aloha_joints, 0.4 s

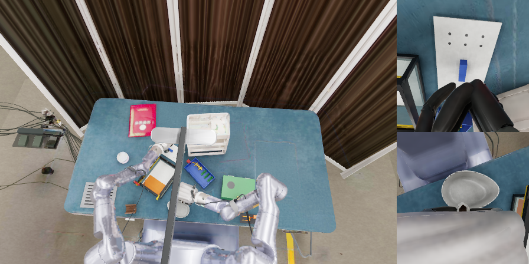R joints 72 -86 4 -111 -44 41 -54, 248 41 89, -33 11 -94, 34 94 -1, 18, tips -12 98 109, -31 111 140, -31 74 86, -43 74 67, -58 71 57. L joints -59 -98 -25 -54 33 20 56, 542 151 42, -13 -31 -94, 92 -40 0, 20, tips 18 97 114, 44 111 140, 34 77 77, 47 83 63, 62 81 51. Camera 10 -39 1320, 45 3 -89, 8 -100 1
[-1.026, -1.717, -0.433, -0.938, 0.585, 0.343, 0.974, 0.21, 0.018, 0.097, 0.114, 0.044, 0.111, 0.140, 0.034, 0.077, 0.077, 0.047, 0.083, 0.063, 0.062, 0.081, 0.051, 1.263, -1.503, 0.067, -1.942, -0.771, 0.709, -0.946, 0.19, -0.012, 0.098, 0.109, -0.031, 0.111, 0.140, -0.031, 0.074, 0.086, -0.043, 0.074, 0.067, -0.058, 0.071, 0.057]

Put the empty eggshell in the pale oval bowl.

[-1.026, -1.717, -0.433, -0.938, 0.585, 0.343, 0.974, 0.26, 0.018, 0.097, 0.113, 0.044, 0.110, 0.139, 0.034, 0.077, 0.077, 0.047, 0.083, 0.063, 0.062, 0.081, 0.051, 1.272, -1.557, 0.061, -1.900, -0.826, 0.672, -0.938, 0.11, -0.012, 0.098, 0.109, -0.031, 0.112, 0.140, -0.031, 0.074, 0.086, -0.043, 0.074, 0.067, -0.058, 0.071, 0.057]
